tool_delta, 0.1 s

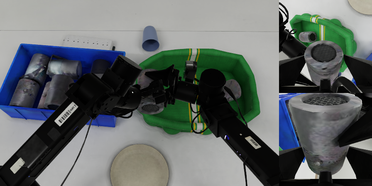R 23 640 409, -94 5 34, -4 -100 3, 76. L 23 641 343, 54 79 30, -82 57 -1, 87. Camera 862, -1 86 50, 100 1 0

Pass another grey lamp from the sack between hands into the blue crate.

R500500500500500500459 L499497499501499500459
